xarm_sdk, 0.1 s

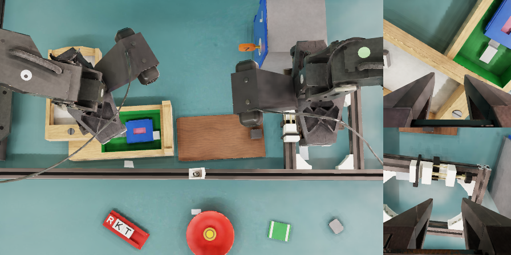R -5 -154 142, 1 1 -100, 100 6 1, 28. L 7 188 94, 12 3 -99, -84 -53 -12, 28. Camera -162 14 804, 18 1 -98, 1 -100 -1
right.set_servo_cartesian([-4.5, -154.0, 141.8, 179.7, -0.3, 93.7])
right.set_gripper_position(352)
left.set_servo_cartesian([7.0, 188.2, 94.5, -173.1, -2.1, -57.9])
left.set_gripper_position(354)

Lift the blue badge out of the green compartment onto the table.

right.set_servo_cartesian([-4.8, -154.0, 141.9, 179.8, -0.2, 93.8])
right.set_gripper_position(355)
left.set_servo_cartesian([-27.6, 172.8, 74.8, -178.6, 0.0, -78.7])
left.set_gripper_position(381)
